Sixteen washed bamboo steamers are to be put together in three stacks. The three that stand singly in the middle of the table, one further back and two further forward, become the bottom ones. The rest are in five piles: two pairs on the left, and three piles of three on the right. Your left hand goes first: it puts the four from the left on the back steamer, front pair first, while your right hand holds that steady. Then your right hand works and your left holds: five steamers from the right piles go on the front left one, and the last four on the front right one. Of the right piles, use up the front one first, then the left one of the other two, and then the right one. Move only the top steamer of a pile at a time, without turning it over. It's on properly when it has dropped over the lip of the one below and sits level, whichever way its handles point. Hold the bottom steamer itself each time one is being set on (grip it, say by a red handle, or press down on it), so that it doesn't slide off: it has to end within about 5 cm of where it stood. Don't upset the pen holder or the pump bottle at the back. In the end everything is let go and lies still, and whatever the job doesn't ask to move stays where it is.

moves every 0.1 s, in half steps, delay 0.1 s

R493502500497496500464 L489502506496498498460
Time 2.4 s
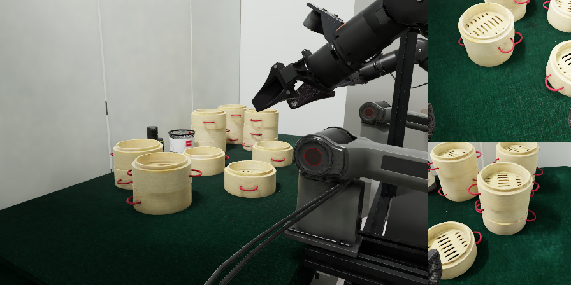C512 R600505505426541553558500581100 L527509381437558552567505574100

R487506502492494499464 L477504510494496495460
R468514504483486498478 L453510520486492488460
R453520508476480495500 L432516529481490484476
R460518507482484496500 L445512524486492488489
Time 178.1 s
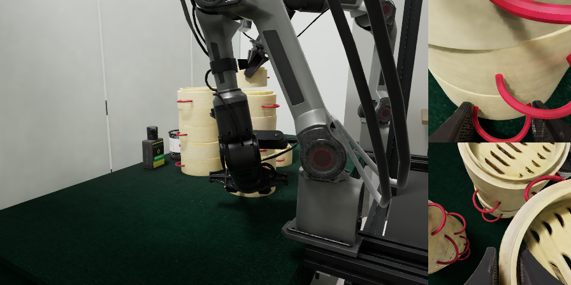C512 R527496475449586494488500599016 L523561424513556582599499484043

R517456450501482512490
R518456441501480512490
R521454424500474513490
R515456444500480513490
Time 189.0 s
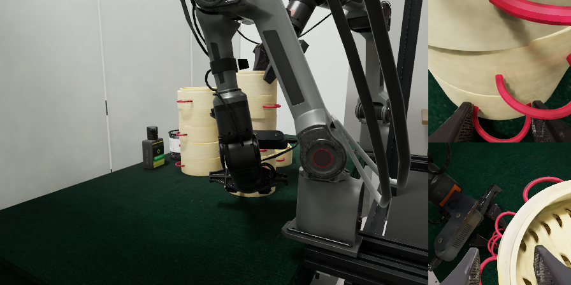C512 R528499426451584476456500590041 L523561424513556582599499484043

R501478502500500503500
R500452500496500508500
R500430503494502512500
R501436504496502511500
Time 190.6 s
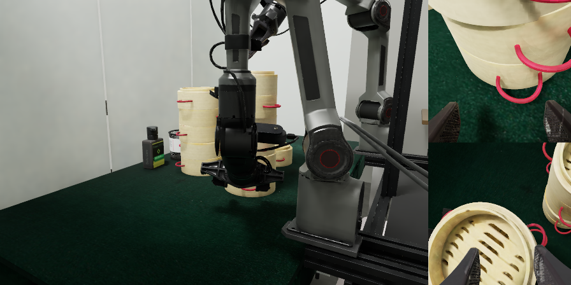C512 R522485452443581483503522597041 L518556415507561579598510483062

R498518564488532491500 L506472498500506523500
R497522562491530492500 L506474501502504523500
R496526568494532492500 L504472502502504526500
R493526568494530492500 L504470505502506526500
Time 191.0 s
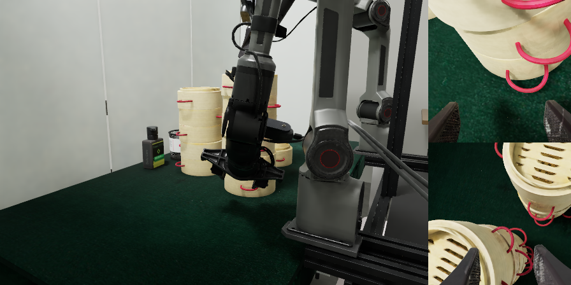C512 R521488463445583489522527594041 L516553413499564577595526480062

R492530573497530492500 L504470505504504525500
R490532577498532494500 L501468504505504526500
R490538580500532493500 L501468504503504528500
R490542583501532492500 L501466504503502528500
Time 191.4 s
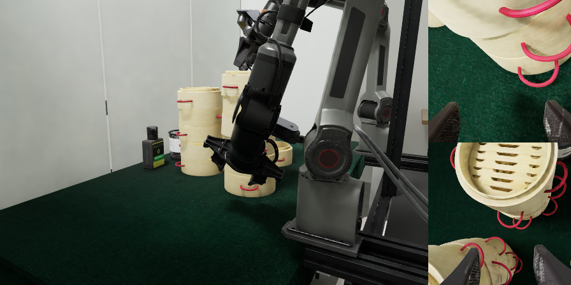C512 R520493476448585498541527587041 L514549413487565575587543477062

R490548583504530489500 L501466504503502528500
R490554583505530486500 L502466503506502528500
R491560582504532485500 L502464503506502528500
R493562580504532485500 L502462503507500530500
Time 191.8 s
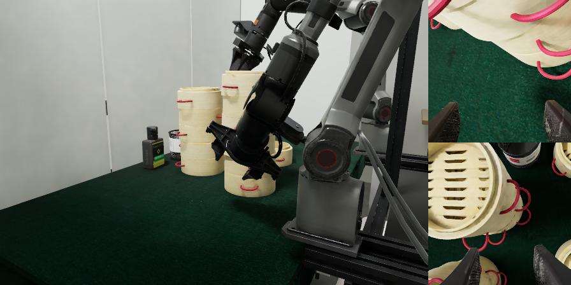C512 R518499487452587507554524581041 L512544412477562575579556477062

R494562579504532485500 L501460504509500528500
R494562579505530484500 L500458503509498528500
R494562579505530484500 L500454503510498527500
R494562579505530484500 L501454504510498527500
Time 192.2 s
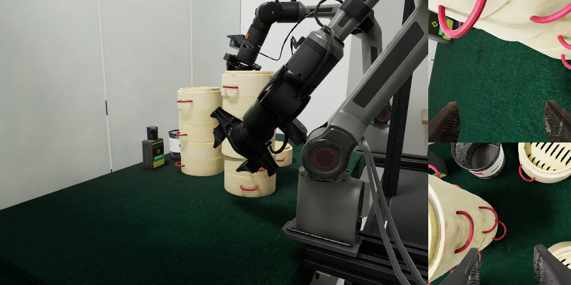C512 R517509501461591517569516570041 L509537411463555575566572480062

R496558581504532485500 L502452503514496525500
R497556580505532486500 L502448503516496525500
R497556580505532486500 L504446502518496524500
R501540554504522489500 L506462505515498516500
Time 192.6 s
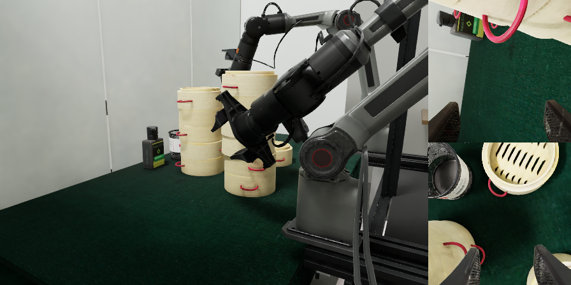C512 R515518513471592524580510559041 L507529411451543576553584487062

R501540554504520492500 L508460504517498512500
R500544563506522491500 L507450502521496514500
R496552575507526492500 L508440501525496516500
R498540557505520494500 L510456503520498510500
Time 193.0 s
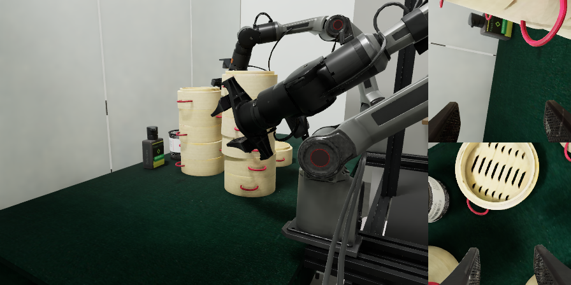C512 R514524520477593529586505551041 L507522410445533577545589494062

R498540557506520495500 L511452502525498504500
R494542562508520497500 L514442502532496503500
R494544565509520498500 L514438502534496502500
R497540560509518498500 L516428501539498498500
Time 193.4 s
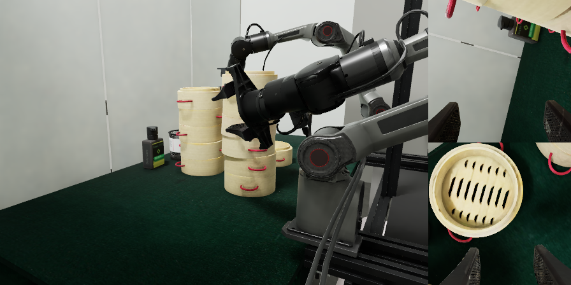C512 R514531529483592534591501543041 L507515409440521577540591507062

R497534550507516500500 L517416502545498494500
R497520532504510499500 L521410504549502486500
R498510521503506500500 L522412506552504479500
R501504512 L524420509550508473500
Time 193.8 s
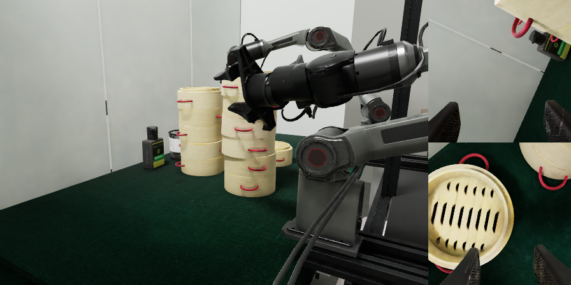C512 R513537536486591538593499536041 L508502409437505578543585530062

R502500509 L526426511546510468500
R502502509 L528432517541514464500
R503502508 L529438518538516461500
R503502508 L530442527533520460500
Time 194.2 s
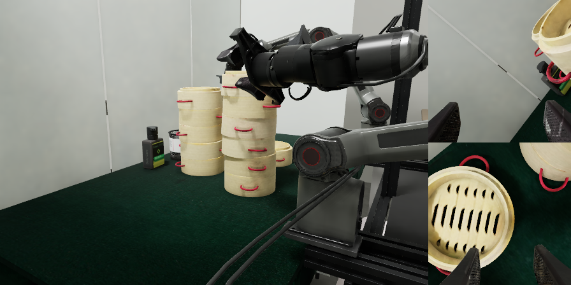C512 R513537536486591538593500536041 L510493410440499580556571543062

R503502508 L532448533529522458500
R503502508 L535452544522524456500
R503502508 L537456552516526455500
R502502506 L544460565509528456500
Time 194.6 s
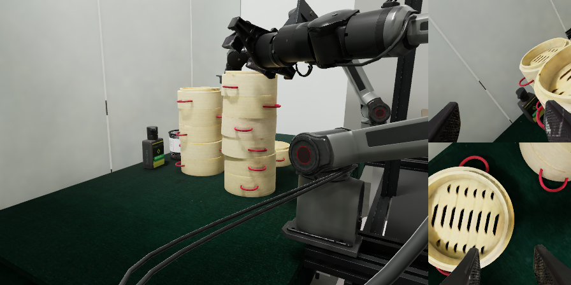C512 R513537536486591539593499536041 L515484416449501586576548544062

R501502504 L550464573504530459500
L539474556503524470500
L540480557499524478500
L546482565496526481500
